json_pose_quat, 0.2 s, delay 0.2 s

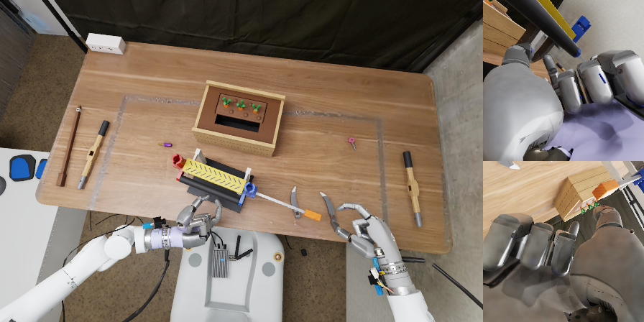R 394 -302 187, 32 77 -54, -90 43 8, 30, tips -64 -140 231, -60 -179 231, -30 -142 132, -10 -145 128, 10 -152 121. L 419 48 127, 89 -38 26, -40 -91 3, 18, tips -53 159 213, -52 185 215, -24 158 120, -4 160 116, 15 166 107. Camera 337 -46 882, 26 2 -96, 8 -100 0
{"right": {"position": [0.394, -0.302, 0.187], "rotation": [0.385, -0.451, 0.754, 0.283], "gripper": 0.030, "thumb": [-0.064, -0.140, 0.231], "index": [-0.060, -0.179, 0.231], "middle": [-0.030, -0.142, 0.132], "ring": [-0.010, -0.145, 0.128], "little": [0.010, -0.152, 0.121]}, "left": {"position": [0.419, 0.048, 0.127], "rotation": [0.174, 0.596, -0.113, 0.776], "gripper": 0.018, "thumb": [-0.053, 0.159, 0.213], "index": [-0.052, 0.185, 0.215], "middle": [-0.024, 0.158, 0.120], "ring": [-0.004, 0.160, 0.116], "little": [0.015, 0.166, 0.107]}}

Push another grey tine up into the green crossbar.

{"right": {"position": [0.465, -0.359, 0.124], "rotation": [0.331, -0.263, 0.884, 0.199], "gripper": 0.033, "index": [-0.059, -0.178, 0.231], "ring": [-0.009, -0.145, 0.128]}, "left": {"position": [0.376, 0.065, 0.204], "rotation": [0.237, 0.492, -0.284, 0.788], "gripper": 0.025, "thumb": [-0.054, 0.157, 0.214], "index": [-0.053, 0.188, 0.216]}}
